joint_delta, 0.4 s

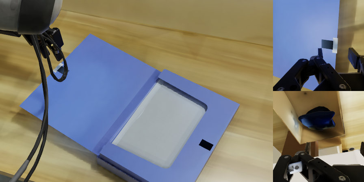R joints -4 -62 -8 -162 -3 126 -7, 347 -361 376, 45 2 -89, -1 100 1, 87. L joints -32 21 65 -132 -43 120 63, 423 501 111, 1 -35 -94, -2 94 -35, 50. Camera -78 -110 954, 50 33 -80, 55 -83 0

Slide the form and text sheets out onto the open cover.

L287397623419624625345485
